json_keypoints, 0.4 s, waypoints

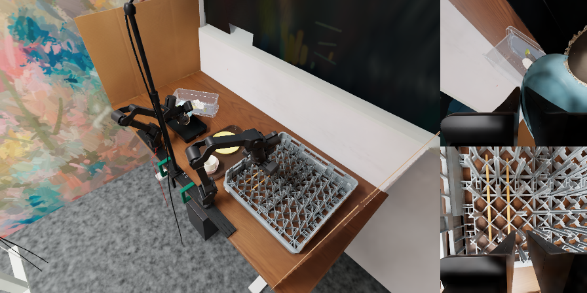R 273 -353 179, 28 -10 -95, -2 -99 10, 13. L 296 301 127, 90 16 -41, -40 65 -64, 4. Camera -325 -743 1100, 43 51 -75, 76 -65 0
{"right": {"points": [239.6, -340.4, 293.8, 273.4, -336.5, 177.6, 272.9, -369.4, 181.1]}, "left": {"points": [187.5, 282.1, 175.6, 290.8, 308.6, 119.2, 300.3, 293.1, 134.5]}}

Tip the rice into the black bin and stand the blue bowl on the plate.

{"right": {"points": [239.6, -340.3, 293.9, 273.5, -336.5, 177.7, 273.0, -369.1, 181.1]}, "left": {"points": [187.3, 282.4, 172.8, 291.4, 308.0, 117.8, 299.2, 294.0, 129.8]}}
